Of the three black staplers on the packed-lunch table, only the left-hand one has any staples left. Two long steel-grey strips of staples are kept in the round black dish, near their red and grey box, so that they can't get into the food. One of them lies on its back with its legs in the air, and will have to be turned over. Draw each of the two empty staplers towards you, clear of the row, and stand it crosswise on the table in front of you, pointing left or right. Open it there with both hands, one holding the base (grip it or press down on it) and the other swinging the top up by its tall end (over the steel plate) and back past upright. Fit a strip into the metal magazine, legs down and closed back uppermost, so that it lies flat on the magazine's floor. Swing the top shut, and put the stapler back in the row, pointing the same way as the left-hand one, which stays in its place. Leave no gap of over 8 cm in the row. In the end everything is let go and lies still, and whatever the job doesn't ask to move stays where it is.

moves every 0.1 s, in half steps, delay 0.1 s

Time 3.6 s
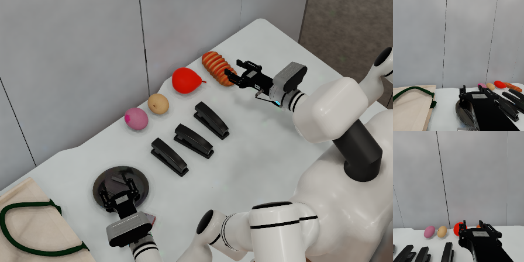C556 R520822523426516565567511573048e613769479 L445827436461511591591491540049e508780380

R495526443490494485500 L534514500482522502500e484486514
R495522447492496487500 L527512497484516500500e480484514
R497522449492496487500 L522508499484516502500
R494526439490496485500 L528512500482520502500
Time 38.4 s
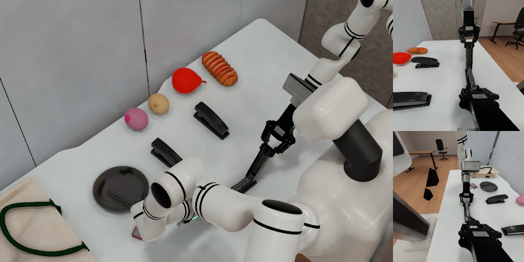C556 R540834460449574456435500576028e595723492 L517858441558564550566500425031e487755391

R451486459511498489500
R449494457511500489500
R449506455512498487500
R451514455512498487500
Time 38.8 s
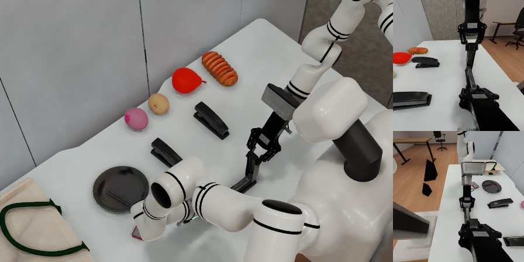C556 R530833452456581462435500576028e584716486 L517858442558564550566500425031e487755391

R455524458512498487500
R459532460512498487500
R465542463512496487500
R472544470512496487500
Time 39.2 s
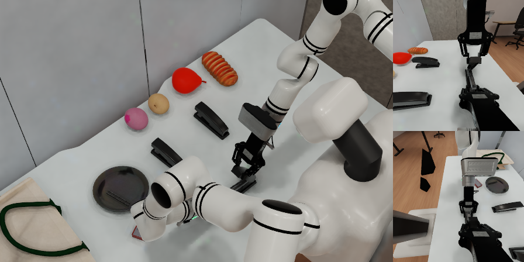C556 R522840445464588469435500576028e571716477 L517858442557564550566500425031e487755391

R483532480509496493500
R488528486507496495500
R491528489505500493500
R491528489507498493500
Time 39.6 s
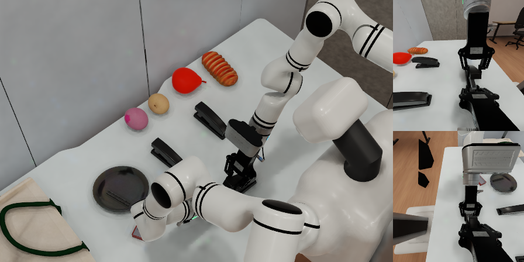C556 R519846442469591473435500576028e562719467 L517858442558564550566500425031e487755391

R495524491507498495500
R497518494
R497516496503498496500
R497516496
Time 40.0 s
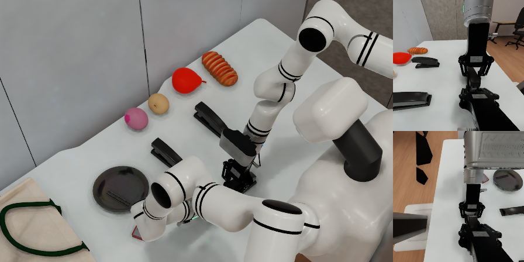C556 R518850441472593476435500576028e558721461 L517858442558564550566500425031e487755391

R497516496504498497500
R499510496
R499508496
R498508498
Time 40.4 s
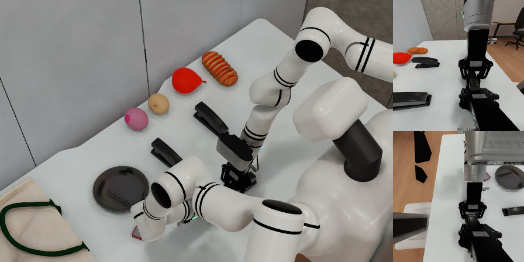C556 R518852441474594478434500575028e556723457 L517858442558564550566500425031e487755391

R498504498
hold
hold
hold
R500502498502500500520 L500500500500500500518
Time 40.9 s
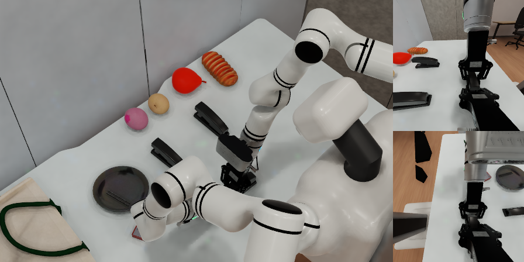C556 R517852441474594477434500575028e556724457 L517858442558564550566500425031e487755391

R500502498502500500520 L500500500500500500518
R502502498500500498513 L500500500500500500515
hold
hold
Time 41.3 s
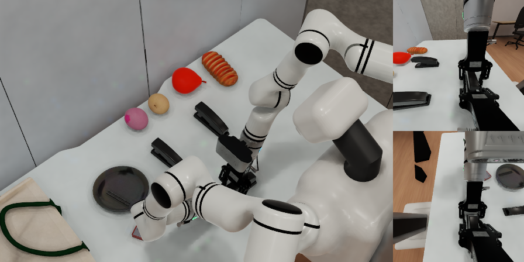C556 R517853441474594478434500576047e556724456 L517858441558565550566500425047e487755391

hold
hold
R505500505497500504500 L494496497
R511500510493500507500 L489494492
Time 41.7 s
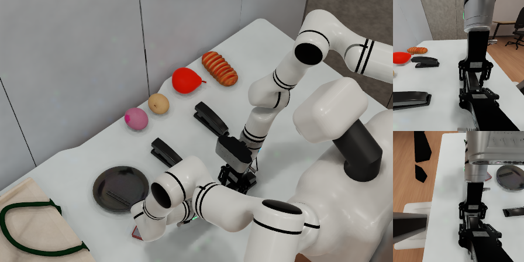C556 R517853440473594477432499574047e558725461 L518858441558564550566500425047e486755391

R523500527486504514500 L474486480
R528498536481504522500 L464480469
R538506547477510521500 L458478468
R535508543477510521500 L462480471
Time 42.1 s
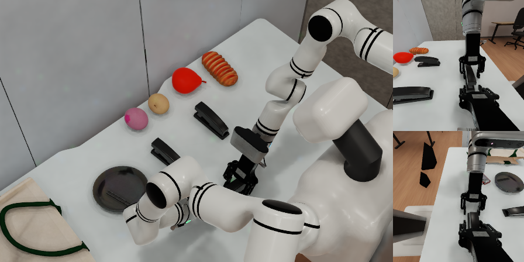C556 R522852444461585465432498573047e570731477 L512854436558564550565500424047e484752390

R523506527484506514500 L474488480
R517510520484504514500 L483494488
R512512514484502518500 L489494490
R522520515486502514500 L489494490
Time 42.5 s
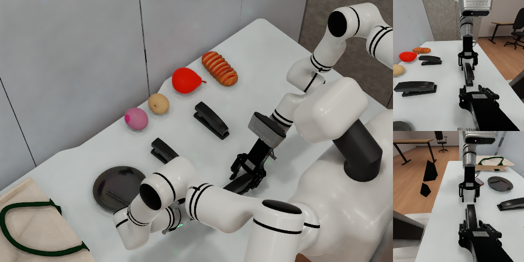C556 R526854449450575457434499575047e583740485 L508852433558564550566500425047e481751388

R514510504489500509500 L493496495
R510510501491500507500 L494498497
R506508501491500507500
R512512504493500507500
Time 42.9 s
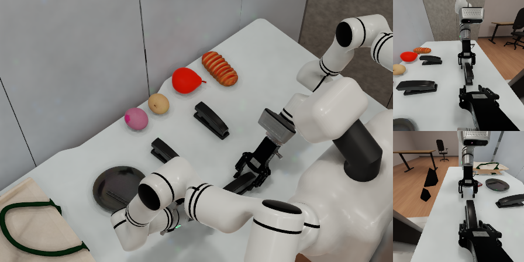C556 R528856450445569452434500575047e588749485 L508852433558564550566500425047e481750388

R508510503493500509500
R508510499493500505500
R505510495
R501508496
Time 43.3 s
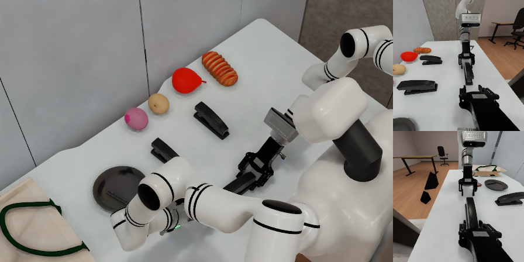C556 R529858451442564450434499575047e591755484 L507852433558565550566500425047e481750388

R502504498
hold
hold
hold
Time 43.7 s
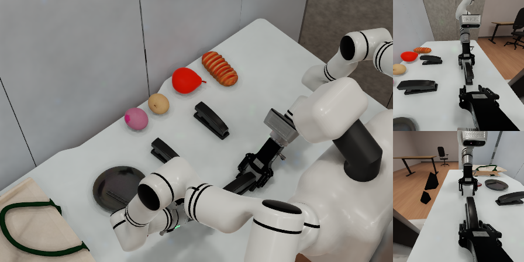C556 R529858451442564450434499575047e591756483 L507852432558565550566500425047e481750387

hold
R500500498500500500460
R500500498500500500460
R500500500500500500466
R500500502500500500469
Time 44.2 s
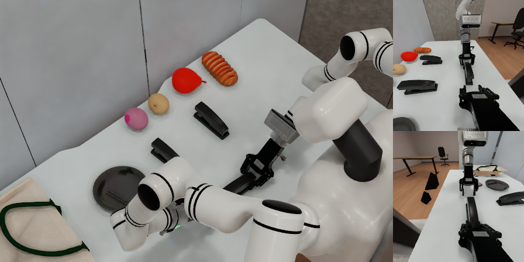C556 R529858451442564450434500575031e591756483 L507852432558565550566500425047e481750387

R500500502500500500469
R498500500500500500469
R500494500
R500488500
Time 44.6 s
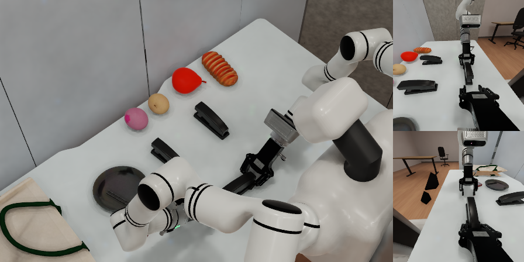C556 R529858451443564449434500575031e592755484 L507852432558565550566500425047e481750387

R494480511500512500490
R487476522500522502490
R488484533500532500490
R487490539500538498490
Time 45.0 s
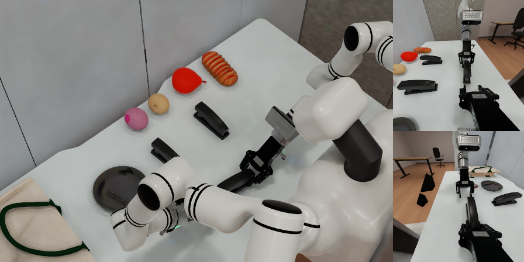C556 R527854454436564458444499583031e595752487 L507852432558565550566500425047e481750387

R491496537498538498490
R491500537498538498490
R493502535498540498490
R492502533498540500490
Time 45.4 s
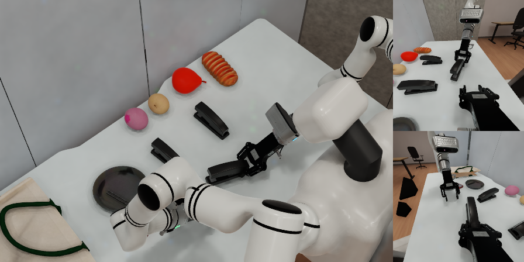C556 R522853461426564477468498595031e606753488 L507852432558565550566500425047e481750387

R496506532496540497490
R496510528495540495490
R491510521490542497490
R486508514488544498490
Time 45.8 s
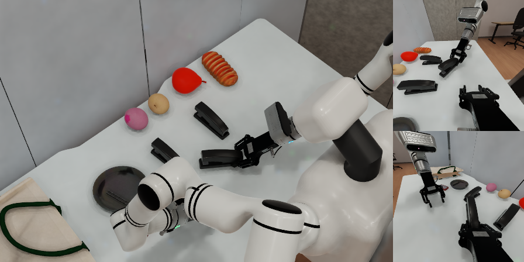C556 R520854468424565498495497600031e616760485 L507852432558565550566500425047e481750387

R469498518494540501490
R457492521497538504490
R454494514500536502490
R455496506500536500490
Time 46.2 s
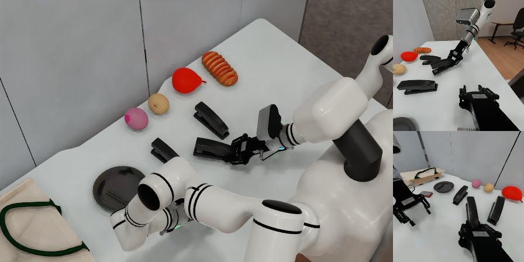C556 R514854474426565519524499597031e608765481 L507852432558565550566500425047e481750387

R449496503498536502490
R449498505498536502490
R449500503500536502490
R454500500500532502490
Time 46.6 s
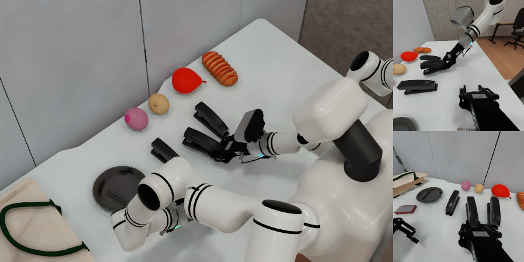C556 R505854478434564539550499586031e596770473 L507852432558565550566500425047e481750387

R467502492500518500490
R474504495500514500490
R475506503500516500490
R478506501500516500490
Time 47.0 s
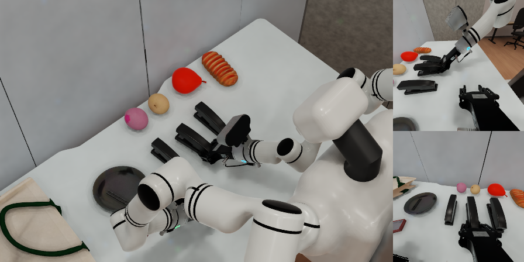C556 R499855479440564548562499579031e588773465 L507852432558565550566500425047e481750387

R480504495500512500490
R486502496500508500490e470494480
R490506497e478492487
R492506501
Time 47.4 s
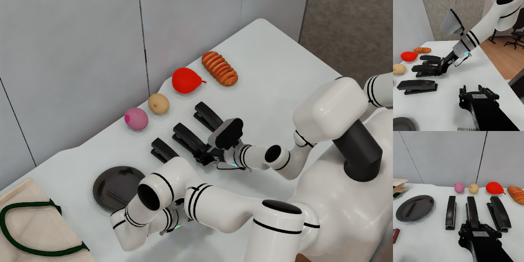C556 R497857478444565551567500574031e582773459 L507852432558565550566500425047e481750387

R494506499502502502490
R496506499
R498506498
R498504498
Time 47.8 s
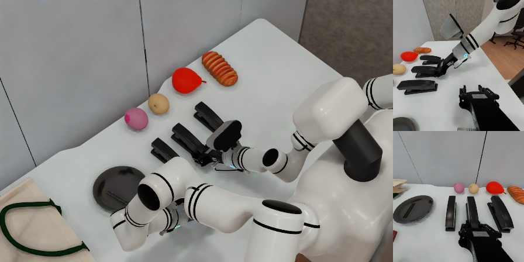C556 R496858478444564552568500574031e581773457 L507852432558565550566500425047e481750387

R498502500e492492503
Re492492503
hold
hold
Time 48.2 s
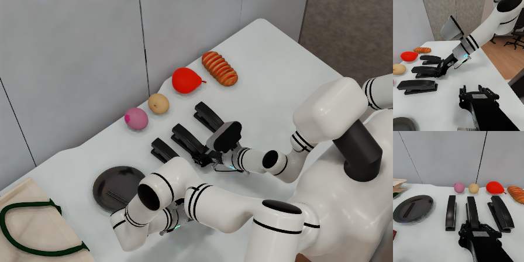C556 R496858478443564552568499574031e580773457 L507852432558565550566500425047e481750387

hold
R500500500498500500517
R500500500498500500517
R502502500500500500514
R504502503
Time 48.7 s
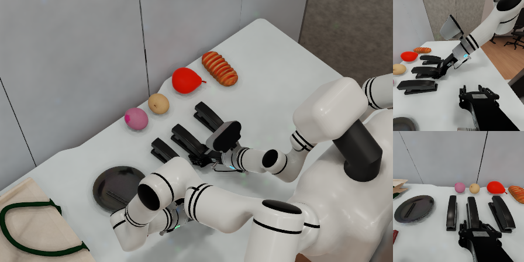C556 R496858478443564552567500574046e580773457 L507852432558565550566500425047e481750387

hold
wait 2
R509496493
R516492488
R527480475
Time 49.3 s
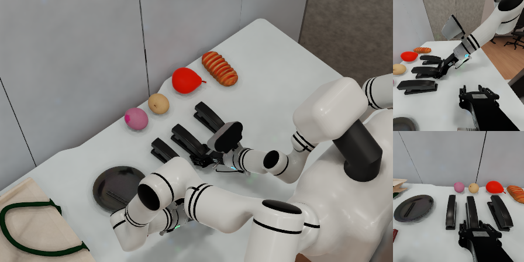C556 R498858476444564552568500574047e581773458 L507852432558565550566500425047e481750387

R538468469
R545470482
R550474501502502500500
R552482535e525488542
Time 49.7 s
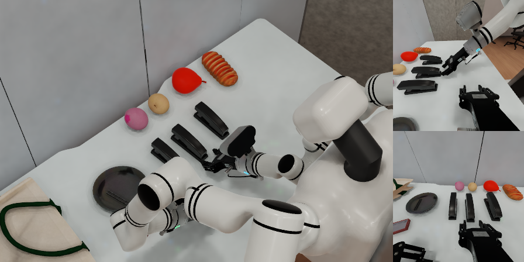C556 R506854471444565552568500574047e585773462 L507852432558565550566500425047e481750387

R544490550500504500500e525482544
R535492557502506500500
R526494544
R522496533502502500500
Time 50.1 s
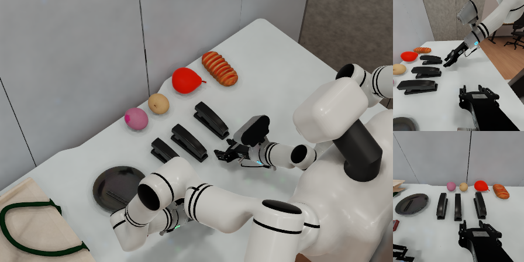C556 R515852480446565553570500571047e590771469 L507852432558565550566500425047e481750387

R518494531
R513494524
R510496519502502502500
R506496515
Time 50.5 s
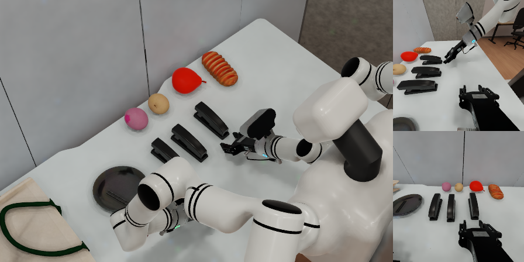C556 R519852484447565554571500570047e593770472 L507852432558565550566500425047e481750387

R506496513
R506494515
R506496513
R504496513500500500500
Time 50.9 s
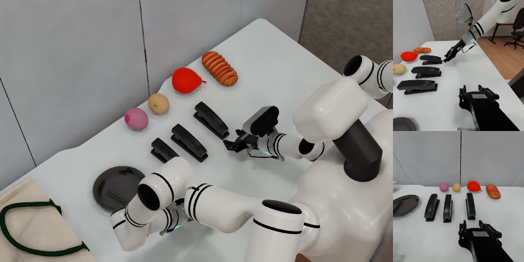C556 R521852487447564555572500570047e595769474 L507852432558565550566500425047e481750387

R501496506
R498494502
R496494499
R496494501
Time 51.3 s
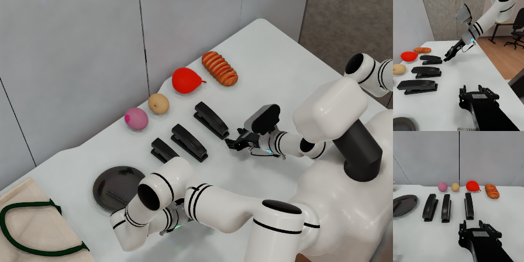C556 R522852488447565555572500569047e595769475 L507852432558565550566500425047e481750387

R496494503
R496494503
R496496501
hold
hold
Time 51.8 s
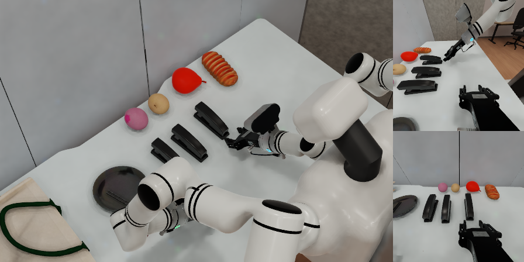C556 R521852488447565555572500570047e595769475 L507852432558565550566500425047e481750387

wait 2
R491508509
R482514518
R475516525
R475518523
R482512518
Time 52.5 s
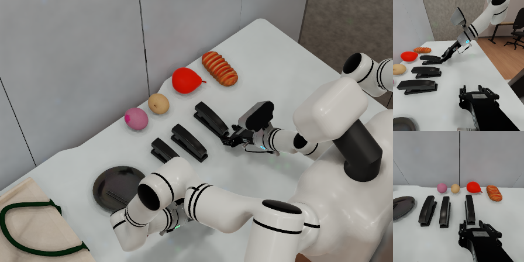C556 R517855493447564555572499570047e593768474 L507852432558565550566500425047e481750387

R484510512
R484508512
R487508510
R489508509
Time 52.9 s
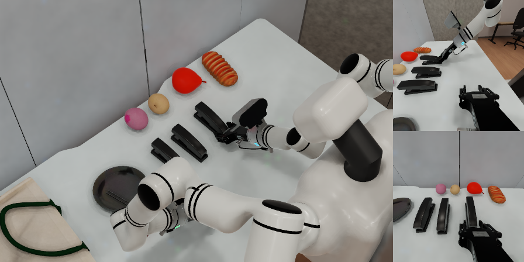C556 R514856496447564555572499570047e592768473 L507852432558565550566500425047e481750387

R494506503
R494506503
R491508505
R493508507
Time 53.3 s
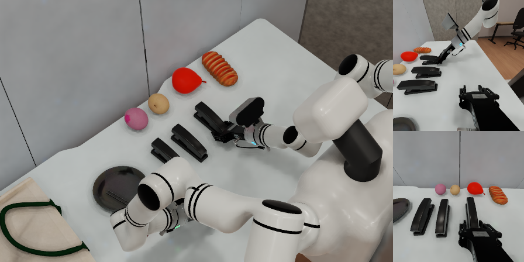C556 R512857498447564555572499570047e591768473 L507852432558565550566500425047e481750387

R496506503
R496506501
R498504500
hold
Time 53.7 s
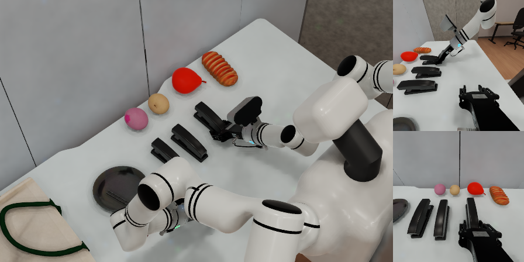C556 R511858498447564555571499570047e590768472 L507852432558565550566500425047e481750387

hold
hold
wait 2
R500502498500500500460
R500500498500500500460
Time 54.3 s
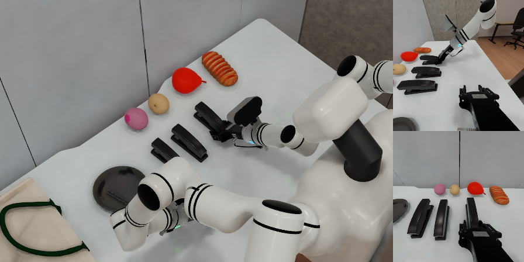C556 R511858498447565555572500570033e590768472 L507852432558565550566500425047e481750387

R500500500500500500467
R500500500500500500470
R500500500500500500470
R500500500500500500470
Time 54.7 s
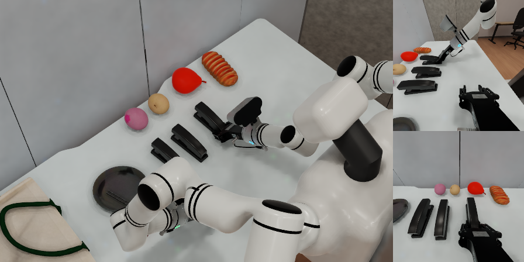C556 R511858498447565555572500570031e590768473 L507852432558565550566500425047e481750387

R502492498
R504486497
R517478490502488500490
R530474486502476502490
R544482486502468500490
